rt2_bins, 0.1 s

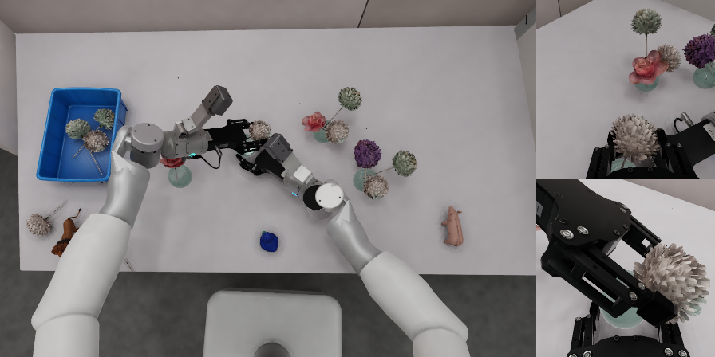R 603 20 23, 64 69 -34, 74 -68 0, 60. L 616 -3 90, 26 -84 -47, -88 -40 24, 47. Camera 295 -15 895, 25 -1 -97, -4 -100 0

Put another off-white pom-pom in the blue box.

0 128 128 128 128 128 128 90 130 120 140 128 128 128 192
